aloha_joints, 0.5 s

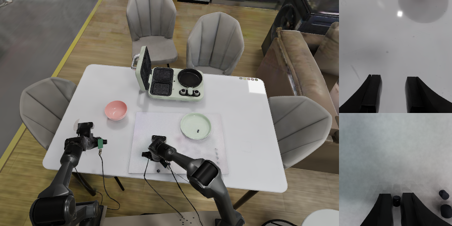R joints 50 122 -88 -8 55 56, 281 35 27, 12 1 -99, -1 -100 -1, 7. L joints 10 73 -43 -5 36 6, 292 347 143, 47 9 -88, 17 -98 -1, 23. Camera -99 -29 1029, 56 3 -83, 9 -100 3
[0.167, 1.278, -0.755, -0.087, 0.626, 0.101, 0.28, 0.872, 2.130, -1.535, -0.133, 0.953, 0.981, 0.08]

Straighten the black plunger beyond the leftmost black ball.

[0.167, 1.278, -0.755, -0.087, 0.626, 0.101, 0.28, 0.869, 2.125, -1.548, -0.133, 0.982, 0.976, 0.03]
